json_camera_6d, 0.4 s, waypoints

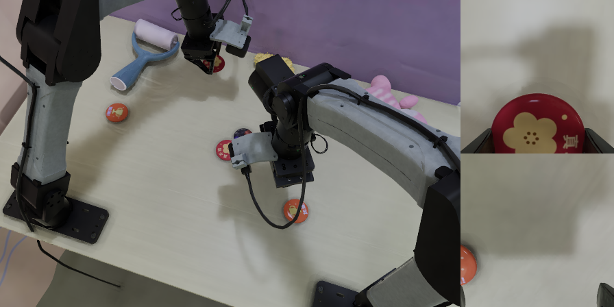R 96 22 694, -3 42 91, -20 -89 41, 77. L -41 -209 814, 19 46 87, -25 88 -41, 49. Camera 711, 2 -44 -90
{"right": {"position": [0.096, 0.022, 0.694], "rotation": [-0.978, 0.173, -0.114, -0.205, -0.891, 0.406], "gripper": 0.077}, "left": {"position": [-0.041, -0.209, 0.814], "rotation": [0.950, 0.142, -0.279, -0.251, 0.877, -0.409], "gripper": 0.049}}

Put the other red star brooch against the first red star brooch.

{"right": {"position": [0.141, 0.083, 0.671], "rotation": [-0.938, -0.333, 0.094, 0.343, -0.856, 0.387], "gripper": 0.076}, "left": {"position": [-0.021, -0.110, 0.766], "rotation": [0.447, 0.712, -0.541, -0.888, 0.429, -0.168], "gripper": 0.044}}
